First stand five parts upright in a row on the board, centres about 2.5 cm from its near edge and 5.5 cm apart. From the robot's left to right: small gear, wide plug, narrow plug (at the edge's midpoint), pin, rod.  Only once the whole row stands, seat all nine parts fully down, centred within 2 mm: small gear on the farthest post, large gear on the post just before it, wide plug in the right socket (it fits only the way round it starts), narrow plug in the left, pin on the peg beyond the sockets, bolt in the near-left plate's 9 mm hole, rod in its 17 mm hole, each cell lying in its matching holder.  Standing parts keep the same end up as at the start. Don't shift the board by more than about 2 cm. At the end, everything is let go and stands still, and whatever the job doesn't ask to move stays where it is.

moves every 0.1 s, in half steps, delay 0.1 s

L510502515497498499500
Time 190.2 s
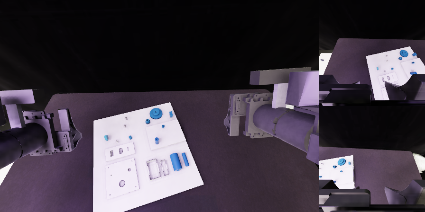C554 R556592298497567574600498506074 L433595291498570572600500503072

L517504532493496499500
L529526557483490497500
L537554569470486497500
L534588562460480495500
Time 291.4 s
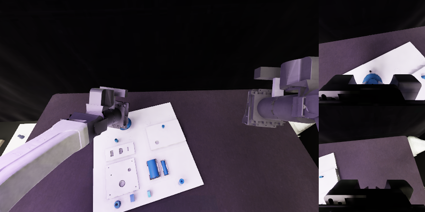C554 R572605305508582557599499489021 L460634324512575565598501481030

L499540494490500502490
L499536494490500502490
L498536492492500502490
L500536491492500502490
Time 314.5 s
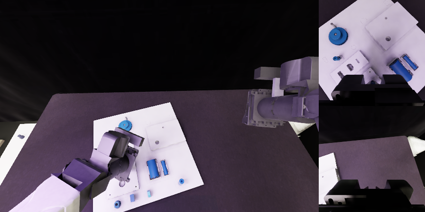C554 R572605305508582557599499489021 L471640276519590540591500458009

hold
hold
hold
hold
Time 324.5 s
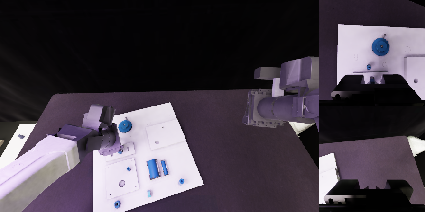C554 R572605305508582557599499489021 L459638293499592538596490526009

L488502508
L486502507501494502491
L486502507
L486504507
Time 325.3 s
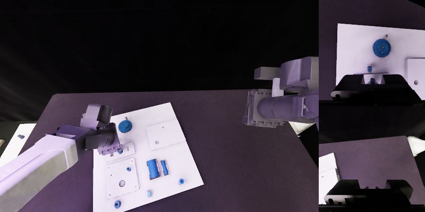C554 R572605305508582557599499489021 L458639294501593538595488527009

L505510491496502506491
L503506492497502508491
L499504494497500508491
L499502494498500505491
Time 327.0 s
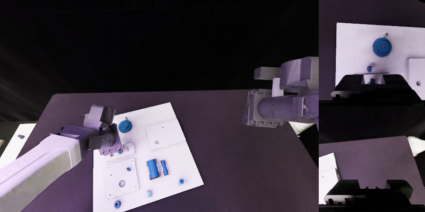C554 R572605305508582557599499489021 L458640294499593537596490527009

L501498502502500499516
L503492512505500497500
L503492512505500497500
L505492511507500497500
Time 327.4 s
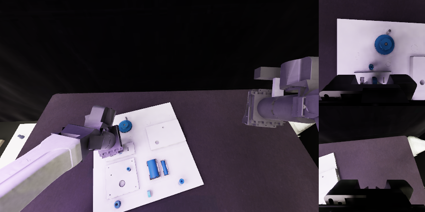C554 R572605305508582557599499489021 L458641292498594534596492527026

L505492511505500497500
L503494507
L502486504504500498500
L502478504505500497500
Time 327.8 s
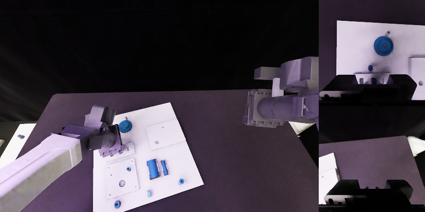C554 R572605305508582557599499489021 L458641293498594535596491527026

L503470501507500497500
L503464501510500498500
L503448501509500496500
L502438499507500497500
L516440486506500499506
L532436483511500499506
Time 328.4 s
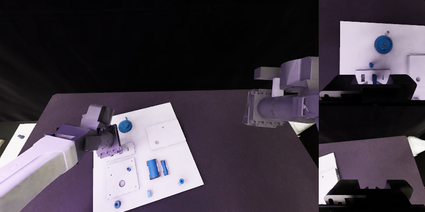C554 R572605305508582557599499489021 L457637291498594535596492527027

L556446456512500501500
L570458433511498504500
L575476411507496506500
L569492399504492509500
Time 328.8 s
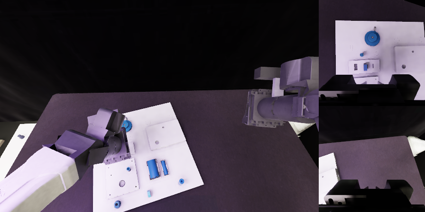C554 R572605305508582557599499489021 L468630283499592539597492522031

L566496400504488509500
L566494405506486508500
L560496416508486507500
L553502426507486506500
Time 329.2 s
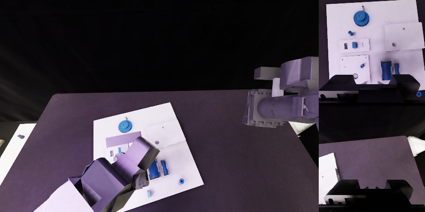C554 R572605305508582557599499489021 L482631265494592538598499519031

L536510450508484503500
L523518469507484501500
L505518487504486503500
L496516495502490504500
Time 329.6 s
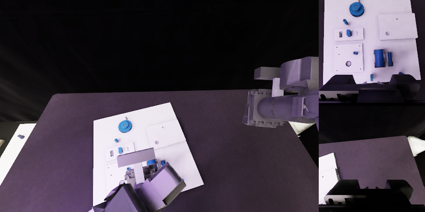C554 R572605305508582557599499489021 L489631257492591541598499522031

L493510499501494502500
L493508499
L495506498
L496504500
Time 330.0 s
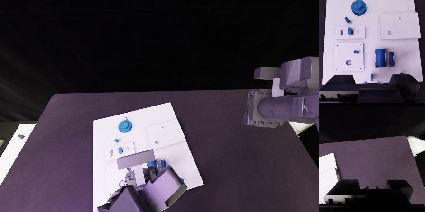C554 R572605305508582557599499489021 L489632256490591541597500524031

L497504499
hold
hold
hold
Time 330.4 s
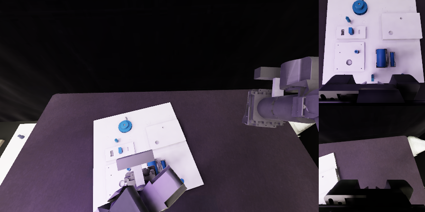C554 R572605305508582557599499489021 L489633256489591541597500525031

hold
L499506503
L499514507
L499520507
L498526505
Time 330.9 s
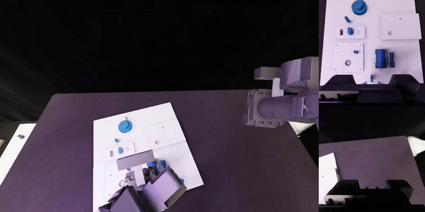C554 R572605305508582557599499489021 L489634257490590542597499525031

L495530503
L494532501
L492522502
L494512501
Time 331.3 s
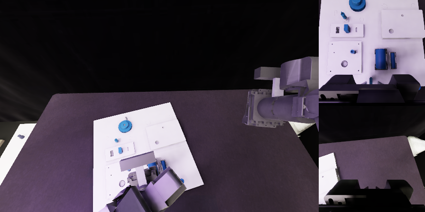C554 R572605305508582557599499489021 L490639257490590542597499525031

L495504503
L495502503
L495502503
L495502503
L496502502
hold
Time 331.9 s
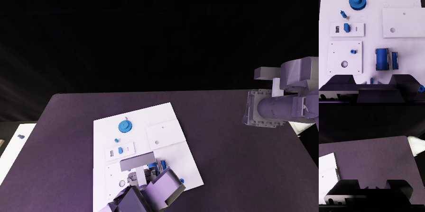C554 R572605305508582557599499489021 L489639257490591541597500525031

hold
hold
hold
L500500500500500500476
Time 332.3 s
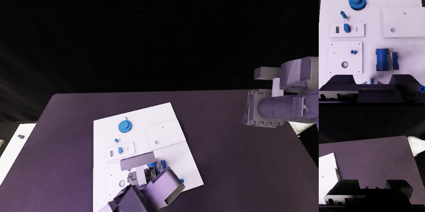C554 R572605305508582557599499489021 L489640257489591541597500525031

L500500500500500500476
L500500500500500500481
L500500500500500500494
L500500500500500500494
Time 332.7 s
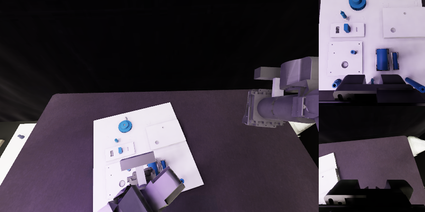C554 R572605305508582557599499489021 L489640257489591541597500525006

L500500500500500500494
hold
L504480503506500493494
L507462506509500487494
L503448507509500487494
L500436509506500490494
L471434527503500492494
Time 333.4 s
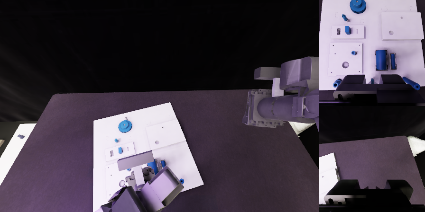C554 R572605305508582557599499489021 L488637258491590543597498525006

L454428553502500490494
L436430575503502488494
L429440580504508489494
L424460578500512491494
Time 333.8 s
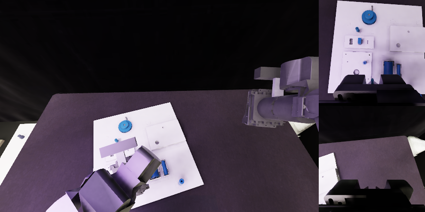C554 R572605305508582557599499489021 L478631266490591540595496531006

L425468580500514491494
L426474582499516489494
L425486584498516492494
L436500575498516492494
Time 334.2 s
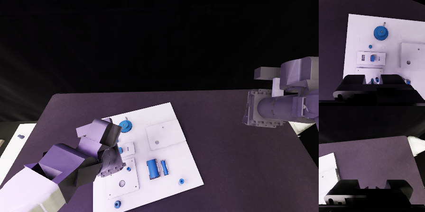C554 R572605305508582557599499489021 L461629278493592538594494533006

L446506568499516494494
L465510552502516495494
L479512543505512496494
L492514530505510496494
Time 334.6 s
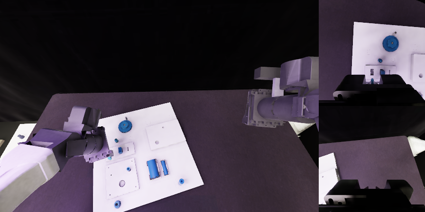C554 R572605305508582557599499489021 L450633287496594535595493530006

L498516523505508496494
L502518513503506496494
L504520503
L504518494
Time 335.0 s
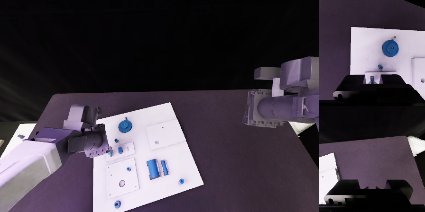C554 R572605305508582557599499489021 L449636292499592538596490527006

L502512495
L503504496
hold
hold
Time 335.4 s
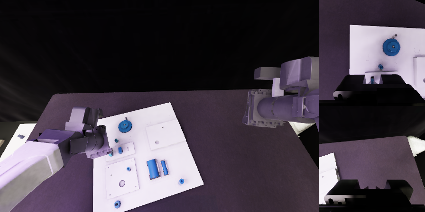C554 R572605305508582557599499489021 L450638291499593537596490526006

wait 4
L496502502500498500494
L493502503
L490502507502496499494
L488502508
L486504507501494502494
L483504506
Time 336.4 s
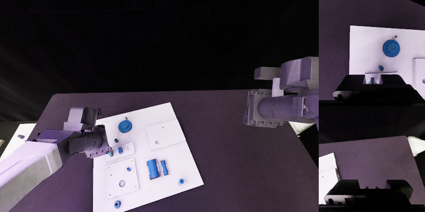C554 R572605305508582557599499489021 L449638292501592538596488527006

L485504505
L484506503500496504494
L491508500498498505494
L496510495496500506494
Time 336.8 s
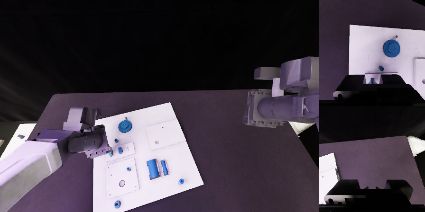C554 R572605305508582557599499489021 L449638292502593538595487527006

L498512492494500507494
L502510490494502507494
L500508491494500507494
L498508492494500507494
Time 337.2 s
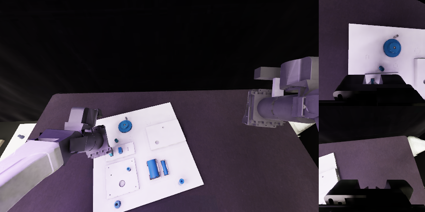C554 R572605305508582557599499489021 L449639292502593537595487527006

L498506492494500507494
L498506492494500507494
L498506492496500506494
L498504492496500506494
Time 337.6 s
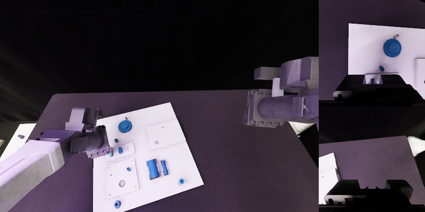C554 R572605305508582557599499489021 L449640292501593537596488527006

L498504492495500504494
L498504492
L498502496
L498502496
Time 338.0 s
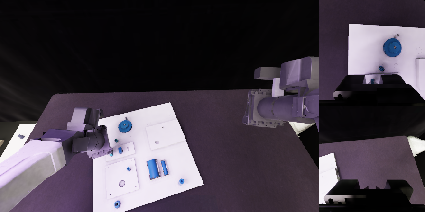C554 R572605305508582557599499489021 L449640292500593537596490527006

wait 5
L499500498
L500500500
L500500500500500500518
L500500500500500500518
L500500500500500500516
L504494518510500498500
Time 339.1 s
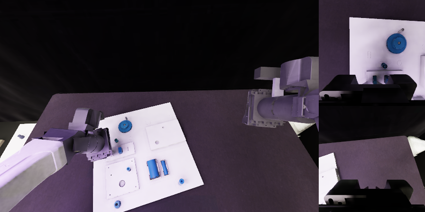C554 R572605305508582557599499489021 L449641289498595531596493528026

L504492518510500498500
L504494514507500497500
L503494507
L504494505
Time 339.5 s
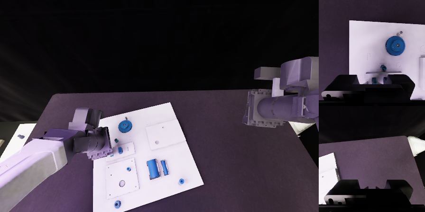C554 R572605305508582557599499489021 L449641291498594534596492527023

L503488501
L503480501505500497500
L503472501508500498500
L502464499510500498500
L502450499508500498500
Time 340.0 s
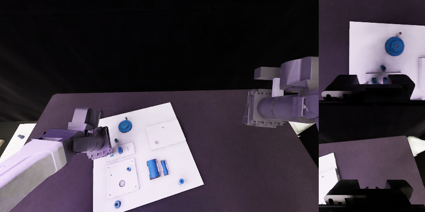C554 R572605305508582557599499489021 L449640291499594535596491527023

L502440499505500497500
L522426494506510499516
L546408503513518498516
L573412496517532499507
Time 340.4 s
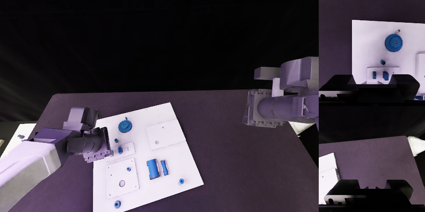C554 R572605305508582557599499489021 L450635287499595533596492526036

L588426489518540500500
L590448480513544500500
L585460479513544500500
L580464482513544500500
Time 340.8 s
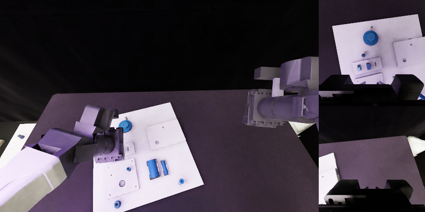C554 R572605305508582557599499489021 L464628284506593537600492505038

L576468479513544500500
L575472480512546501500
L575476480511546499500
L576476482511546499500
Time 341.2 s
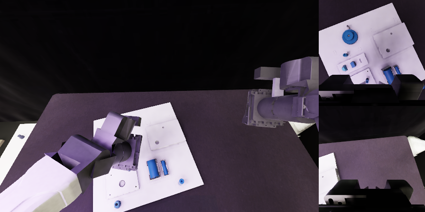C554 R572605305508582557599499489021 L476627279513592536598494481038

L576476484511546499500
L578476483511548499500
L582476486510548498500
L586478486510548498500
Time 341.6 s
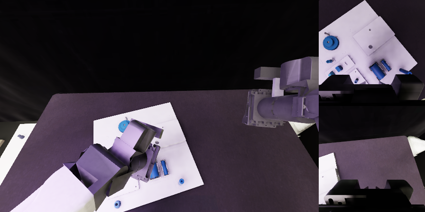C554 R572605305508582557599499489021 L487626273520592535591496458038

L587482483508548498500
L591484477509548500500
L594484475507548501500
L599490475508544498500
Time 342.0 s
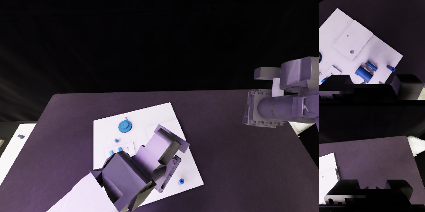C554 R572605305508582557599499489021 L500626268527591531577499436038

L600494477508540498500
L578504483505530497500
L560510491505522497500
L535502499503514496500
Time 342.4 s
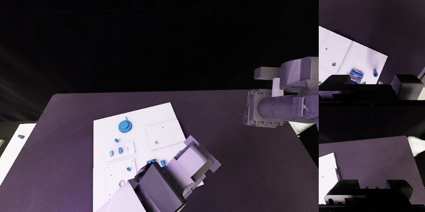C554 R572605305508582557599499489021 L514628263532591527563501422038

L520494506503508496500
L518488505503506496500
L516488506503504496500
L516488506503504496500
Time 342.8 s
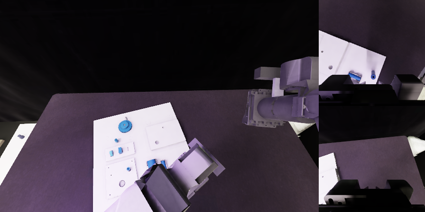C554 R572605305508582557599499489021 L515629263532591526561501421038

L516488506502504495500
L516490506
L512492503
L507496501
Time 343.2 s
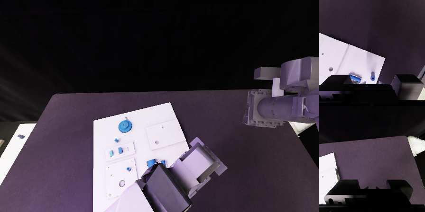C554 R572605305508582557599499489021 L517628263534590527560501420038

hold
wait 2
L504506503
L507512506
L508522507
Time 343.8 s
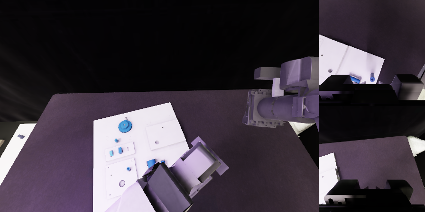C554 R572605305508582557599499489021 L518628264535590527559501419038

L507526506
L503538501
L496552497
L487558491496500506500
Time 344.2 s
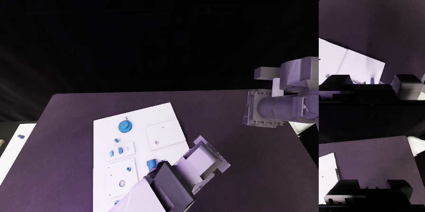C554 R572605305508582557599499489021 L521631266538588529559501419038

L477560484494500510500
L477546484494500510500
L481530487494500507500
L483522488496500506500
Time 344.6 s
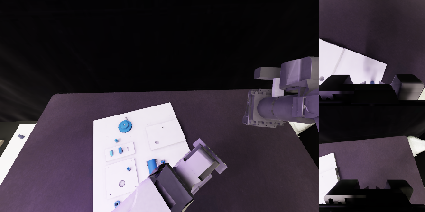C554 R572605305508582557599499489021 L521636266537589528559501419038

L483522488496500506500
L481522489496500506500
L481522489496500506500
L484518490496498506500
L491508495
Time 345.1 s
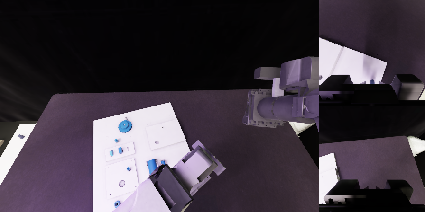C554 R572605305508582557599499489021 L520638265536589527559501419038

L495504498
L495504498
L496502497
hold
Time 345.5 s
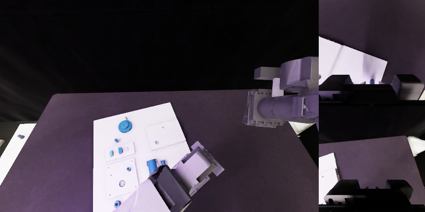C554 R572605305508582557599499489021 L519639265535590526559501419038

hold
hold
L500500500500500500475
L501500502500500500475
L501500502500500500480
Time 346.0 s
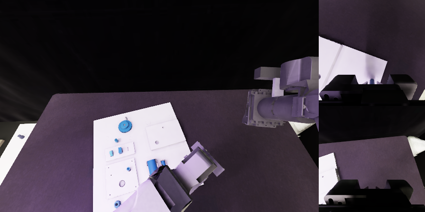C554 R572605305508582557599499489021 L519639264535590526559501419020

L501500502500500500493
L501500502500500500494
L501500502500500500494
hold
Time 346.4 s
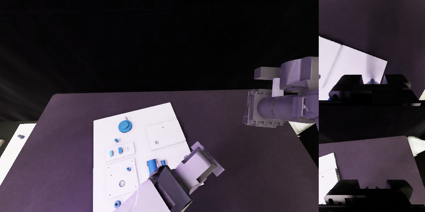C554 R572605305508582557599499489021 L519639264535590526559501419013

L504480503505500496490
L504462505506500490490
L498444505507498492490
L492428506506496493490
L463412511506486490490
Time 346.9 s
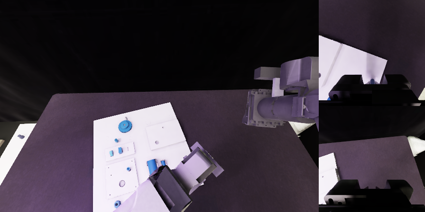C554 R572605305508582557599499489021 L517638263533591525559501419013

L443398520509478487490
L409408523510468489490
L383434520507460492490
L366468511502456499490
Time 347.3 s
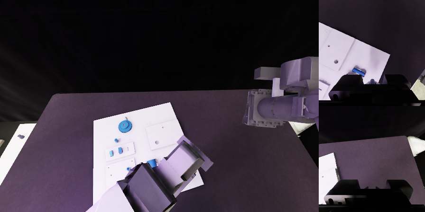C554 R572605305508582557599499489021 L507627264532590529567500426013

L362484508499454503490
L364490507501456502490
L367492508502460499490
L384500506504468498490
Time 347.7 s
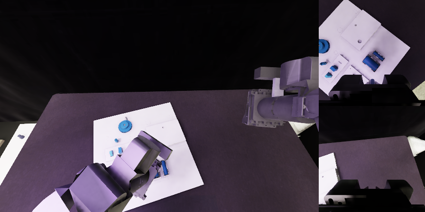C554 R572605305508582557599499489021 L484626265522592533583500444013

L403506506505476497490
L435514502506490499490
L454516506508496498490
L477522507507502497490
